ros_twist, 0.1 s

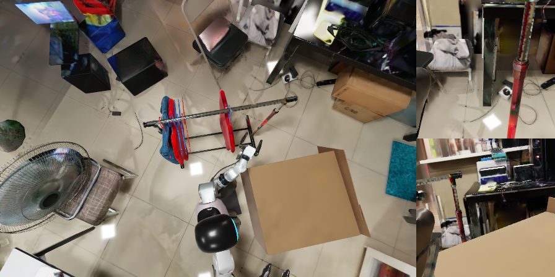R 230 -269 225, 59 77 24, 80 -58 -14, 75. L 297 340 171, 64 76 -10, 76 -65 1, 75. Camera 18 209 1222, 4 18 -98, 97 -23 0

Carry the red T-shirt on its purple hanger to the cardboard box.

right_twist: {linear: {x: 0.002, y: 0.002, z: -0.007}, angular: {x: 0.00, y: 0.00, z: 0.00}}
right_gripper: {position: 0.075}
left_twist: {linear: {x: -0.063, y: 0.096, z: 0.006}, angular: {x: 0.00, y: 0.01, z: 0.70}}
left_gripper: {position: 0.071}
